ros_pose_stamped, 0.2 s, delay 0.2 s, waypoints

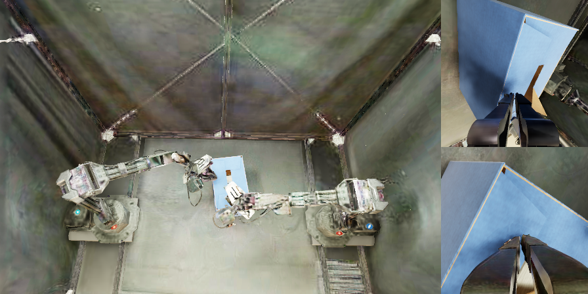R 60 -16 176, 26 46 -85, 64 58 51, 0. L 147 38 179, -14 -71 -68, 37 -68 63, 0. Camera -234 23 1239, 44 -1 -90, 2 -100 1
right_pose: {position: {x: 0.0597, y: -0.0164, z: 0.1760}, orientation: {x: 0.369, y: 0.887, z: 0.275, w: 0.032}}
right_gripper: {position: 0.0000}
left_pose: {position: {x: 0.1470, y: 0.0378, z: 0.1794}, orientation: {x: 0.906, y: 0.146, z: -0.139, w: 0.372}}
left_gripper: {position: 0.0000}

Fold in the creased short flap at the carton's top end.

right_pose: {position: {x: 0.0618, y: -0.0184, z: 0.1740}, orientation: {x: 0.369, y: 0.888, z: 0.273, w: 0.035}}
left_pose: {position: {x: 0.1465, y: 0.0409, z: 0.1698}, orientation: {x: 0.913, y: 0.146, z: -0.139, w: 0.355}}
